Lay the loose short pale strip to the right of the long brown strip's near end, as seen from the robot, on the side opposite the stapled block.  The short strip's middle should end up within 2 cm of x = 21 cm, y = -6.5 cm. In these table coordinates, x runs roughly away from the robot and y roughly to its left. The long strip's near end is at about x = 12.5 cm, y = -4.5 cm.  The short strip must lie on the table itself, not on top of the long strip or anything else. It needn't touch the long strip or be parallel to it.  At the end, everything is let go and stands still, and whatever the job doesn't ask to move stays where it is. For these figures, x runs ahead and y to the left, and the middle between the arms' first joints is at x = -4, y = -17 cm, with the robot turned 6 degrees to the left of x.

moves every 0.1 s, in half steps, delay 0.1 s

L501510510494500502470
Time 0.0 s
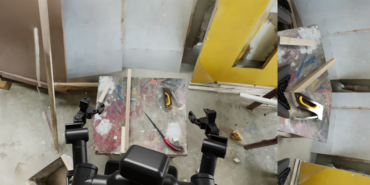C568 R593813351484557580598502518083e576775222 L426812365527555579594502466083e423776235

L504518522488502503470
L508532546479504508474
L511546561471504510486e465480613
L514544569471506510500e472470625
L511544565471506510500
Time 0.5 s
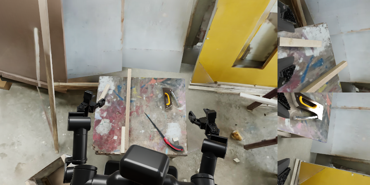C568 R593813351484557580598502518083e576775222 L426821374525571566593500464053e419773251

L510532549479504508500
L509516533488502505500
L503508516494500502500
L502502506
hold
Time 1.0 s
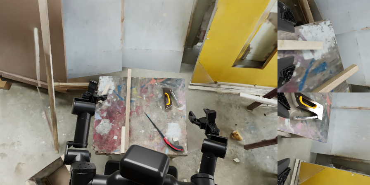C568 R593813351484557580598502518083e576775222 L428828383523580555593500462053e419767270

hold
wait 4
L505524510494502502500
L508542519490502503500
L512538521490502503500
L507518515494500502500
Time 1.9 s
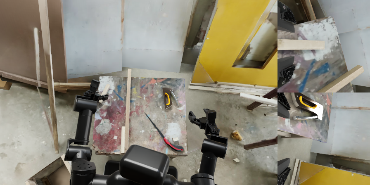C568 R593813351484557580598502518083e576775222 L429834385522583551592499462053e420766274

L507514513496500502500
L505518514
L505520512496500502500
L503516508
L505510510498502500500
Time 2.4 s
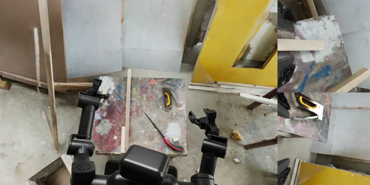C568 R593813351484557580598502518083e576775222 L430839388520586548592500462053e424763280

L503512508
L505510508498500500500
L505512508496500502500
L505508508
L502500506e493492507
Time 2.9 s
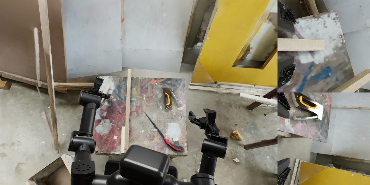C568 R593813351484557580598502518083e576775222 L431842389519587545592500462053e425761284

Le490496501
hold
hold
hold
L500500500500500500460
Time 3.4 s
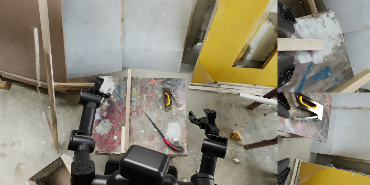C568 R593813351484557580598502518083e576775222 L431842390519587545592500461053e425760285

L498500500500500500460
L498500500500500500460
L500500500500500500475
L500500500500500500475
L500500500500500500475
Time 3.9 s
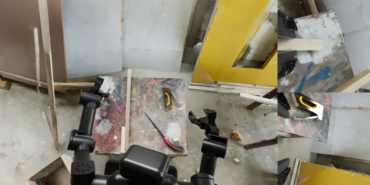C568 R593813351484557580598502518083e576775222 L431842390519587545592500461027e424761283

L502482498
L504462494
L520442472510498499490
L536432447518494499490
L555454411516490501490
L566474394514488505490
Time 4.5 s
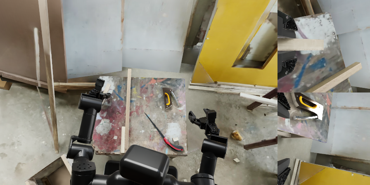C568 R593813351484557580598502518083e576775222 L436829383516583553594504465027e424767272

L575494386509488507490
L573502384503488510490
L575504386501488510490e558524401
L577504387503488510490e560514399
L579504385501490510490
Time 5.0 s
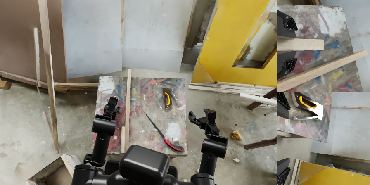C568 R593813351484557580598502518083e576775222 L453826355501580560596516478027e438778245

L581506383501490508490
L579504385501488508490
L577506383501488508490
L579506383497488510490
L581512381493488511490
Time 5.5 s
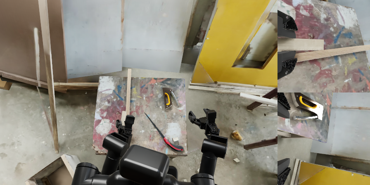C568 R593813351484557580598502518083e576775222 L473826324482578560596528492027e446777223

L572518398489486509490
L569528404481486508490
L543530440486492505490
L526530472494498500490
L507516489
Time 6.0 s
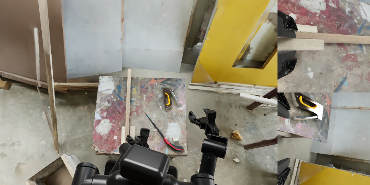C568 R593813351484557580598502518083e576775222 L485831306472582550594534498027e448776220

L504506494
hold
hold
L500514496
L501524492
L499528490
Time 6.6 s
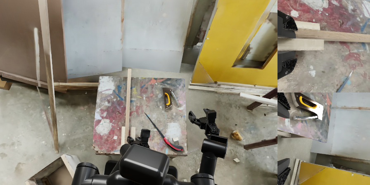C568 R593813351484557580598502518083e576775222 L486834305472582550594533498027e448776220

L499522492
L498518494
L500516494
L500516494
L500516494e484502505
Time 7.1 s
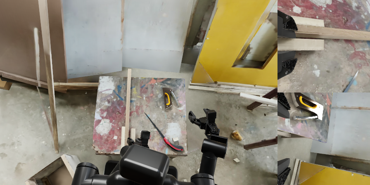C568 R593813351484557580598502518083e576775222 L486839303472582550594534498027e446776219

L498514494e483502507
L498508498
L500502500
hold
hold
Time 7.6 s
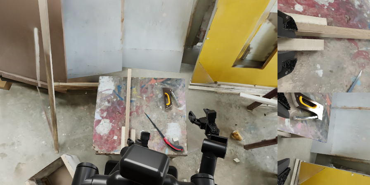C568 R593813351484557580598502518083e576775222 L486841302472582550594534498027e444776220

L500500500500502500516
L500500500500502500516
L500500500500500500513
L502500502500500500506
hold
hold
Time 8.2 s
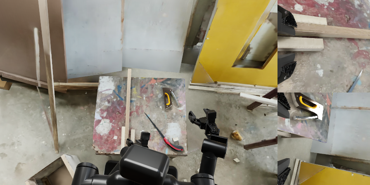C568 R593813351484557580598502518083e576775222 L486841302472582550594534498041e443776220

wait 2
L498462504503502490500
L499426510508502479500
L490414527510500475500
L487420533508502477500
L486454525505500488500
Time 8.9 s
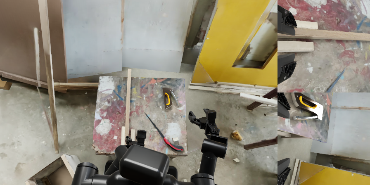C568 R593813351484557580598502518083e576775222 L486825307486582555598518497041e439776218

L491488507
L498502498
hold
hold
hold
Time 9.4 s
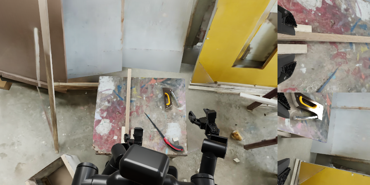C568 R593813351484557580598502518083e576775222 L485824308487582555599517497041e438775218

hold
hold
hold
hold
hold
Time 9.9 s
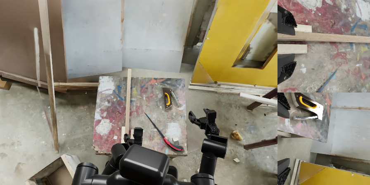C568 R593813351484557580598502518083e576775222 L485824308487582555599517497041e438775218

hold
hold
hold
hold
hold
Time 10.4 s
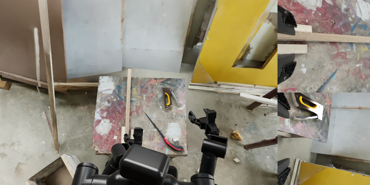C568 R593813351484557580598502518083e576775222 L485824308487582555599517497041e438775218

done
